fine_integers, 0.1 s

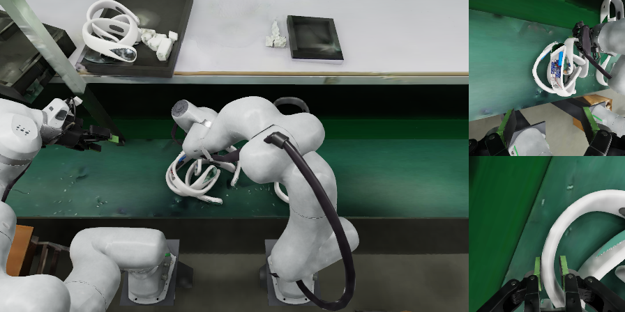R 497 58 64, 13 -25 -96, -90 -43 -1, 27. L 332 376 352, 21 -51 -83, 5 -84 53, 88. Camera -102 -48 1116, 46 0 -89, 0 -100 0
49664,5793,6440,25135,-15929,3716,2670,33194,37619,35188,25697,1446,2564,8759

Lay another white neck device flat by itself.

50069,6078,5660,25086,-16054,3701,0,33180,37650,35166,25697,1446,2564,8760
